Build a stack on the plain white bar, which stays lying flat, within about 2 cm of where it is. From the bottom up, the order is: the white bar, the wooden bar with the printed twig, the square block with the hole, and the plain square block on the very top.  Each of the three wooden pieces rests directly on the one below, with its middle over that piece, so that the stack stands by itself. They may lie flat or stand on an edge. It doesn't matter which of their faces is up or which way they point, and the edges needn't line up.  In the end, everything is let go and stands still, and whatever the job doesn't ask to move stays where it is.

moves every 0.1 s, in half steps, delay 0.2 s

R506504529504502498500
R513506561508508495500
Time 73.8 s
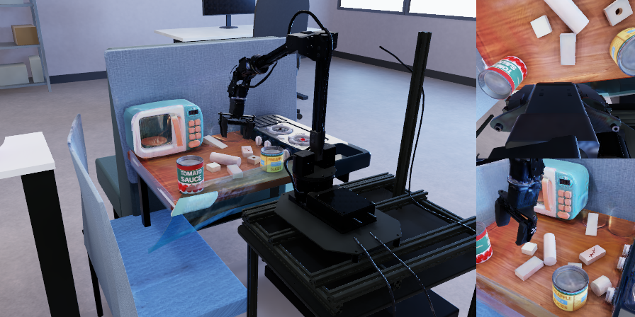C523 R498600514488597480405483475050

R515508565508508495500
R521512566506510494500
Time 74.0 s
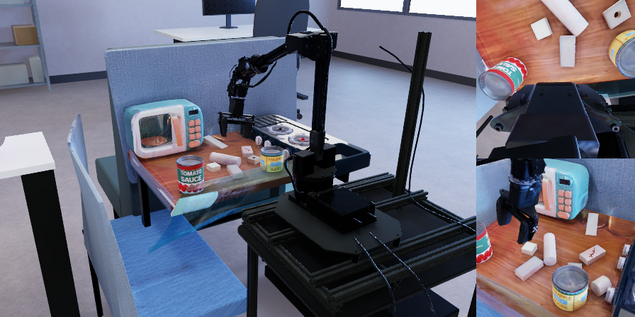C523 R498600518489598482404485475050

R522514573509510493500
R519514567508508495500
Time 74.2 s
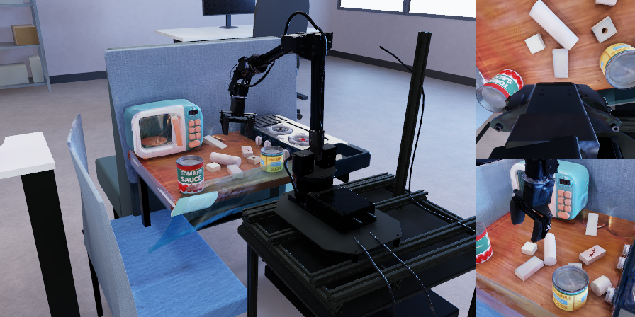C523 R500601524490598485403487477050

R520518565506508494500
R521520571509508493500
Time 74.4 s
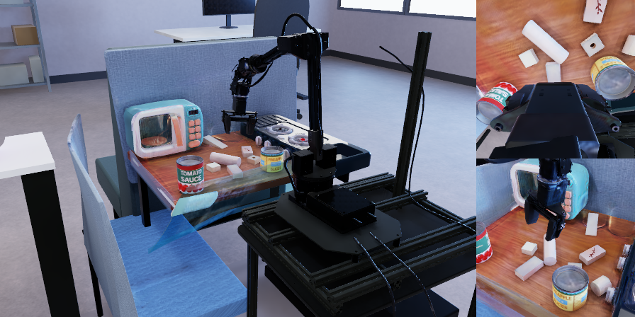C523 R501603531492599487403489480050

R519518562508508495500
R520524561508510495500
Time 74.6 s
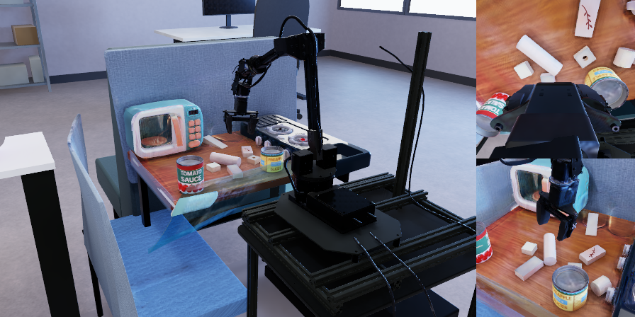C523 R502605537494599491402492481050

R519530562508508495500
R520530556506508494500
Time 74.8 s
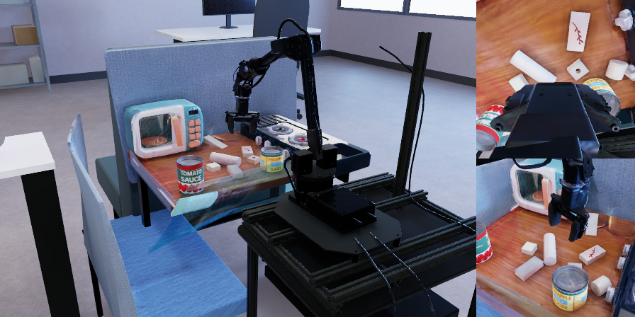C523 R503606541494600492402493483050

R515518534503506495500
R512516526504506498500
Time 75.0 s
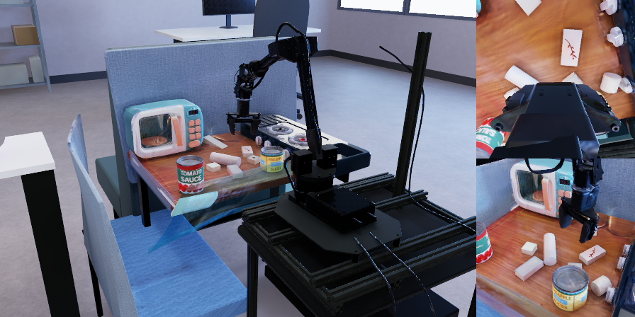C523 R504609547496600495401495484050

R510518527505506499500
R512520526504506498500
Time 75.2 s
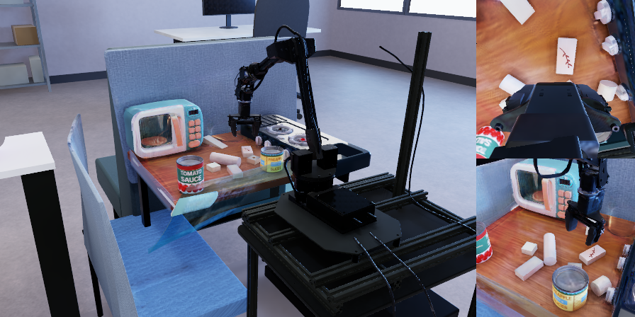C523 R505611550497600496401497485050

R512516523502506497500
R511510521504506498500
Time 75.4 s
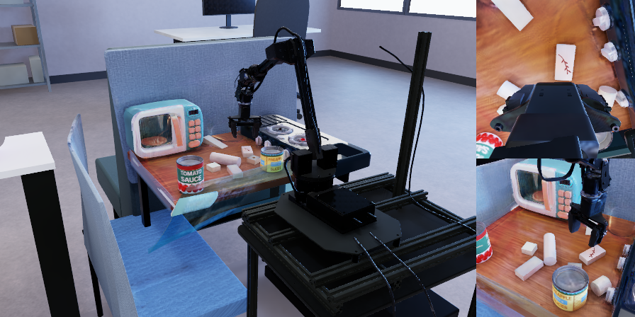C523 R505614552498600498401497485050

R510510518504506498500
R509510517501506498500
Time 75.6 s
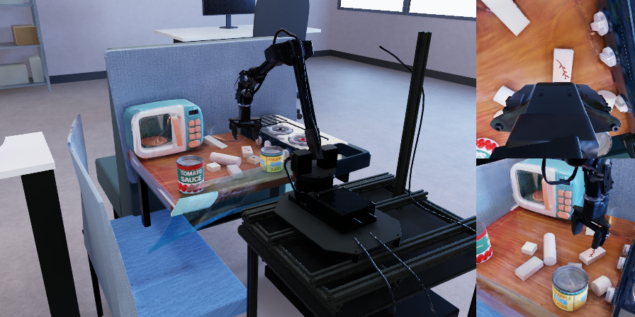C523 R506615554499600498401498485050

R509510517501506498500
R509510517504506498500
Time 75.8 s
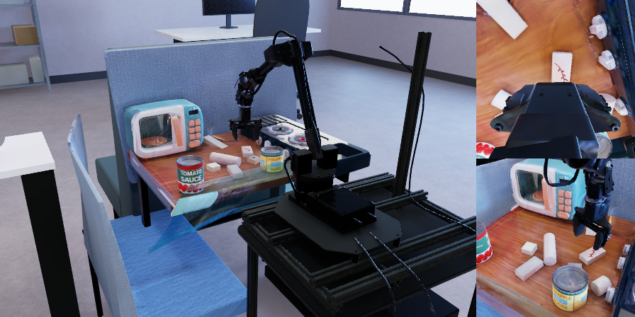C523 R506616554499600499401499486050

R508506514503506499500
R508502510
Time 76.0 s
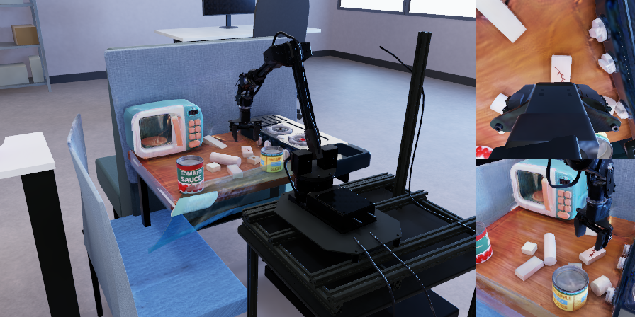C523 R506617556499600499401499486050

R508498507
R509498505
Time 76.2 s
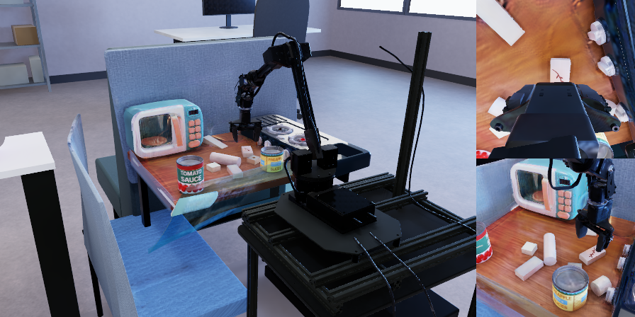C523 R506618556500600500401500487050

R506498506
R504498505
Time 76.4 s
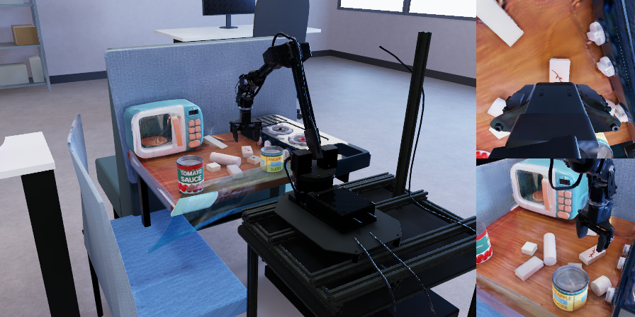C523 R507618556500600500401500487050

hold
hold
